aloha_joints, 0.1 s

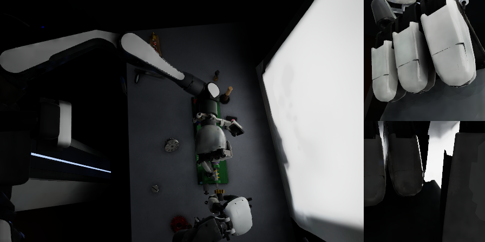R joints -26 -57 64 101 20 -131, 482 -184 115, -6 69 -73, -99 7 14, 17, tips 34 94 68, 35 49 73, 22 72 5, 35 72 -11, 50 70 -24. L joints 26 -101 117 64 -80 36, 482 -71 145, -24 -51 -83, -23 -79 56, 90, tips 28 -131 75, 34 -14 79, 19 -71 12, 34 -70 -2, 41 -78 -26. Camera 358 -130 866, 3 29 -96, 99 -11 0
[0.460, -1.756, 2.041, 1.123, -1.391, 0.624, 0.96, 0.028, -0.131, 0.075, 0.034, -0.014, 0.079, 0.019, -0.071, 0.012, 0.034, -0.070, -0.002, 0.041, -0.078, -0.026, -0.457, -1.003, 1.112, 1.770, 0.348, -2.281, 0.18, 0.034, 0.094, 0.068, 0.035, 0.049, 0.073, 0.022, 0.072, 0.005, 0.035, 0.072, -0.011, 0.050, 0.070, -0.024]

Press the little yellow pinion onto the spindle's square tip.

[0.461, -1.770, 2.042, 1.113, -1.382, 0.634, 1.00, 0.028, -0.131, 0.075, 0.034, -0.015, 0.079, 0.019, -0.071, 0.012, 0.034, -0.070, -0.002, 0.041, -0.078, -0.026, -0.439, -1.030, 1.112, 1.824, 0.352, -2.322, 0.00, 0.034, 0.094, 0.068, 0.035, 0.049, 0.073, 0.022, 0.072, 0.005, 0.035, 0.072, -0.011, 0.050, 0.070, -0.024]
